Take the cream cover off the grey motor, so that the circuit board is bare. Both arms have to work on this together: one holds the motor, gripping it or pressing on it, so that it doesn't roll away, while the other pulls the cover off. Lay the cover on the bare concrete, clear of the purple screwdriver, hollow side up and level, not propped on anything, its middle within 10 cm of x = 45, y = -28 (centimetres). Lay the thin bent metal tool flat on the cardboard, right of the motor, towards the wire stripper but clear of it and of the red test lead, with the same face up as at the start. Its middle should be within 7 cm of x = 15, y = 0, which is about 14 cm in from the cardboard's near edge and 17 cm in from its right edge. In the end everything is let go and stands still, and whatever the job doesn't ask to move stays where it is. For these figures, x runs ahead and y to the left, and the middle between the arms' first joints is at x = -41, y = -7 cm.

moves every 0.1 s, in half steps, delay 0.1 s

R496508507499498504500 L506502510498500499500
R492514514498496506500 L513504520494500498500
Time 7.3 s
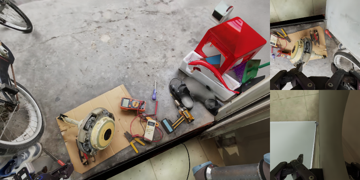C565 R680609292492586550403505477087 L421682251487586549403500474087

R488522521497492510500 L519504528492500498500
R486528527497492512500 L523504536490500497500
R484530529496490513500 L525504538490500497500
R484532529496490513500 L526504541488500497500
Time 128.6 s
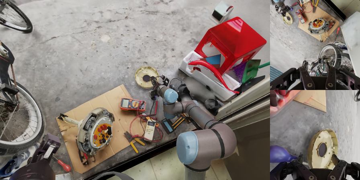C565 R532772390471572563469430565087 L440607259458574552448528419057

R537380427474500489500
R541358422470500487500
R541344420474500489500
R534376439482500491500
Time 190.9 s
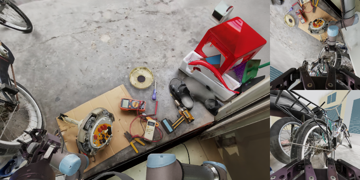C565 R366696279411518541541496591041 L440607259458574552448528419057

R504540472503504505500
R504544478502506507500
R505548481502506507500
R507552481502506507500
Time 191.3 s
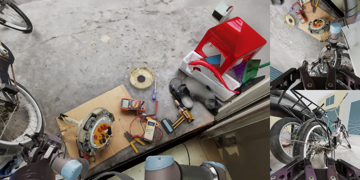C565 R367699276411515543543497590041 L440607259458574552448528419057

R507554481502506507500
R507556481502506507500
R506546485503506505500
R503548488
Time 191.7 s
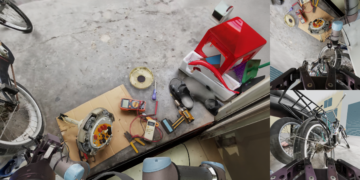C565 R368704274412512545545497589041 L440607259458574552448528419057

R503550490501502502500
R500554492499502502500
R500556492499500504500
R500558492
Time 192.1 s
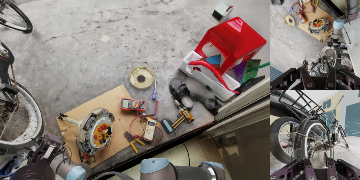C565 R369708274412510546546498589041 L440607259458574552448528419057

R500560492499502504500
R500550494
R499552496
R497552495
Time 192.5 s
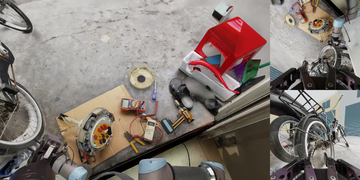C565 R369714273412509547547499588041 L440607259458574552448528419057

R497556497
R497558497498498499500
R497560497
R497560497
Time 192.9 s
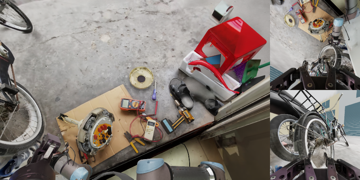C565 R368719273412509547547499588041 L440607259458574552448528419057

R499550498
R498550501
R498552501499500498500
R497556503499500496500
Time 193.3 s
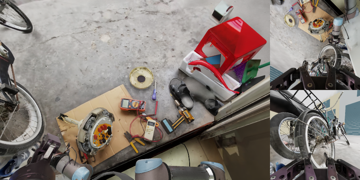C565 R368724273412509546546500589041 L440607259458574552448528419057

R497558503500502494500
R497558503500502494500
R497558503500502494500
R498548501
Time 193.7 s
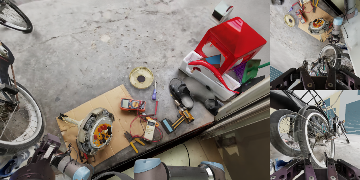C565 R368730273412511546547499588041 L440607259458574552448528419057

R497548503500500492500
R497550503501500490500
R496552505501500488500
R496556507502502486500
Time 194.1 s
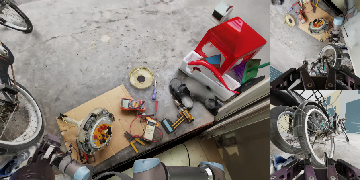C565 R368736274413514547547497588041 L440607259458574552448528419057

R498560508502502484500
R498560508502502484500
R498560508503502482500
R498560508503500482500
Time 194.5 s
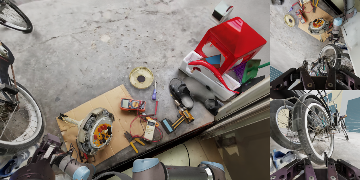C565 R367741274414519547547494588041 L440607259458574552448528419057

R496560505502500480500
R496560505502500480500
R496560505502500478500
R497550503503500482500
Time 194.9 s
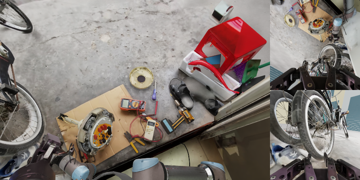C565 R367748275416526548546489588041 L440607259458574552448528419057

R498550501503498482500
R496550499503496482500
R494552498503494482500
R493552496503494480500
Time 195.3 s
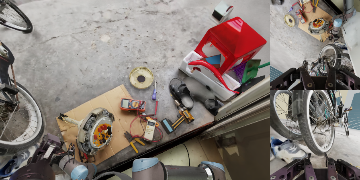C565 R367752275417530547545485588041 L440607259458574552448528419057

R493550496503494482500
R491546493503494482500
R491542493502492484500
R492540492502492486500
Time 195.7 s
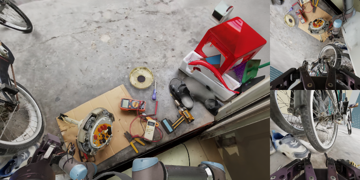C565 R366757275418536545541481589041 L440607259458574552448528419057

R492536492501492488500
R494534492501492488500
R494532492501494490500
R494530492501494490500
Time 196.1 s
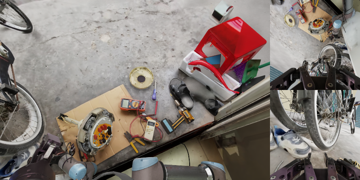C565 R365760274419540543537479590041 L440607259458574552448528419057

R495526495500494492500
R495524495500494492500
R495522495502494494500
R495522495502496494500
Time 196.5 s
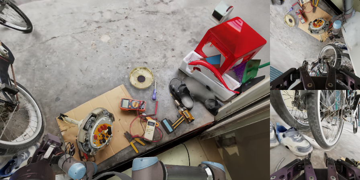C565 R364762273419542541535478591041 L440607259458574552448528419057

R496520493502496494500
R498520493502496494500
R498518493499496496500
R498518493
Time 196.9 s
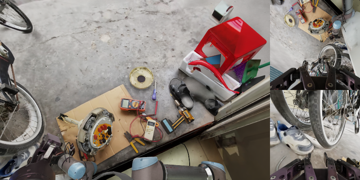C565 R364764273419543540533477592041 L440607259458574552448528419057

R497518495499496496500
R497516497
R497516497
R497516495501496496500
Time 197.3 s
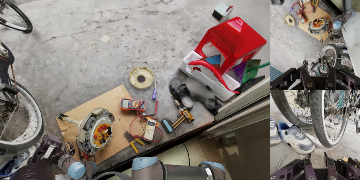C565 R363765272419545539531477592041 L440607259458574552448528419057

R497516495
R497516495501496496500
R497516495
R497516495499496496500
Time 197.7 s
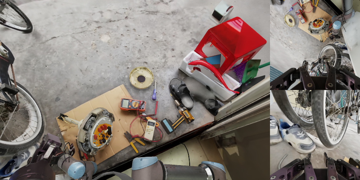C565 R363765271419545538530476592041 L440607259458574552448528419057

R497516497
R499514498
R499512498
R500512500
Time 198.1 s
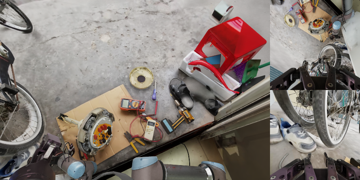C565 R363766271419546536528476593041 L440607259458574552448528419057

R500510500
R500510500
R500510500
R500510500
R500508500
R500506500
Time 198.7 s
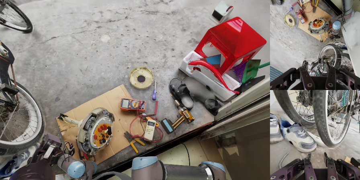C565 R363767271419547536528476593041 L440607259458574552448528419057

hold
hold
hold
hold
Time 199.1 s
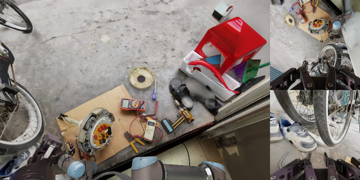C565 R363768271419547536528476593041 L440607259458574552448528419057

hold
R494504490499496498500
R489510480495490496500
R483514470493486496500
R487514473493488496500
R485516471490486497500
R484518468490486497500
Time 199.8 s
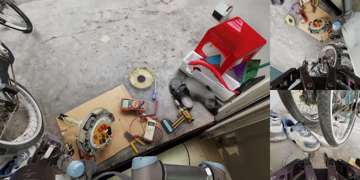C565 R361769268418549531523478595041 L440607259458574552448528419057

R483520464488484497500
R485516471490486497500
R486518467491486495500
R486518467491484495500
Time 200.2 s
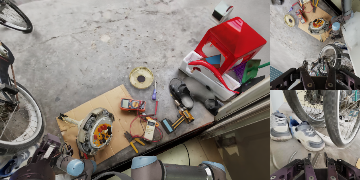C565 R359771264417552523516482597041 L440607259458574552448528419057

R486520463489484495500
R488516470491486495500
R486516467491484495500
R487518465491484495500
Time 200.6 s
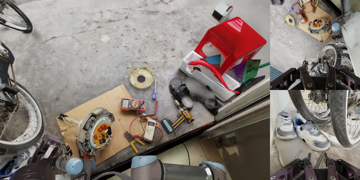C565 R358773260417554516510486598041 L440607259458574552448528419057

R487518463491484495500
R488516468491486495500
R490516470491486495500
R492514471491486495500
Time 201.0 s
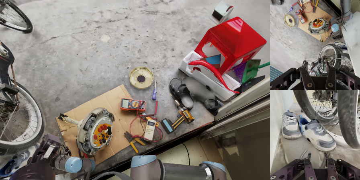C565 R356775256417556509503489599041 L440607259458574552448528419057

R493514473493486496500
R493512473493486496500
R492512475493486496500
R495510480494490498500
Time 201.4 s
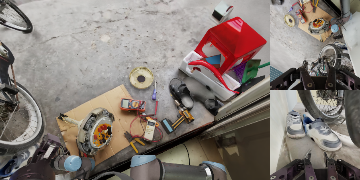C565 R355777253418557502497493600041 L440607259458574552448528419057

R497508482494490498500
R497508482496492499500
R497508482497492497500
R496508484497492497500
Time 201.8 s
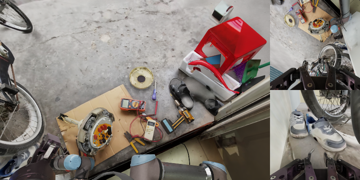C565 R355778250418558498493495600041 L440607259458574552448528419057

R498508485497492497500
R497506487497492497500
R499506487496492499500
R499504489498494499500
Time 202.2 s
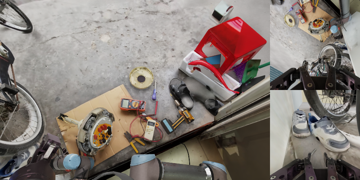C565 R354778249419559494490496599041 L440607259458574552448528419057

R499504489498494499500
R498504491
R498504491499494498500
R498504491
